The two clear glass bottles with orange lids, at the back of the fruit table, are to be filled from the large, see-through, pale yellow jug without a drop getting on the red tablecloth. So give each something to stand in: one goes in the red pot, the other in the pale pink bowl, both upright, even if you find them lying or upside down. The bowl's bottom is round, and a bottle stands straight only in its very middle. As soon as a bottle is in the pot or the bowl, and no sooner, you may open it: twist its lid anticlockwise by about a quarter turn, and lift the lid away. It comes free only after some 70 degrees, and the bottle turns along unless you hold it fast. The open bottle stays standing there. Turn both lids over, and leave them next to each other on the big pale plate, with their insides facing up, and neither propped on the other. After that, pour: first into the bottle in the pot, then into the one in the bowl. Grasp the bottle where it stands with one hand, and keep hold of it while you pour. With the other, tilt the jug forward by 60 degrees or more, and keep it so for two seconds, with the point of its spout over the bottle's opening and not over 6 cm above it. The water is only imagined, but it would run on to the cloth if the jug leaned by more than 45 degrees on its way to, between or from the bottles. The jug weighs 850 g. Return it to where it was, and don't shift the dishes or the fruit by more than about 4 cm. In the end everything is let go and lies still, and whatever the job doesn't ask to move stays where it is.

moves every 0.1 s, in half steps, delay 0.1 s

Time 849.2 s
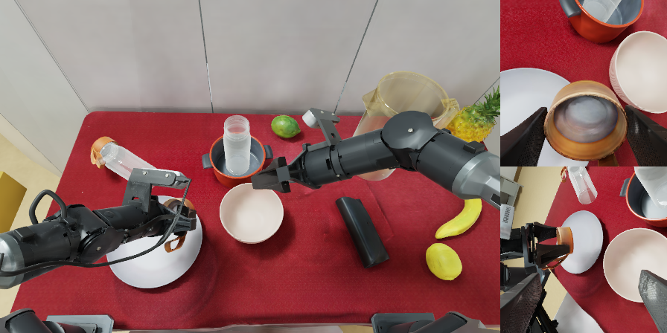C558 R513614313426567512563560550090 L466642308532582547594476477068

R522520490542480474500 L440552462464508534490
R523518492542480474500 L440550462463508533490
R523516492542480474500 L439546460462510531490
R521514494539480478500 L444542463465510527490
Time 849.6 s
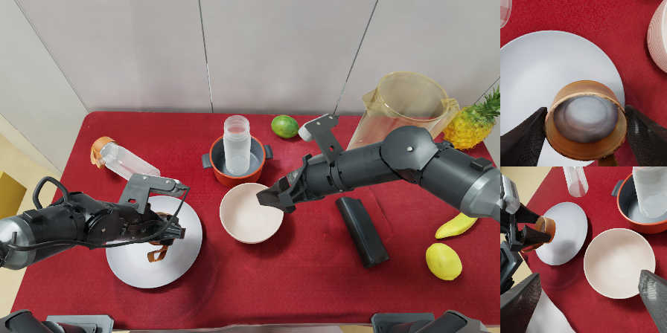C558 R516617311434573518563540567090 L457649303518594529597489477068

R516510498530486483500 L458530471473508520490
R515506499525488487500 L463526475476506515490
R513506500523488487500 L467522478479506514490
R513506500523488487500 L468520477479506514490
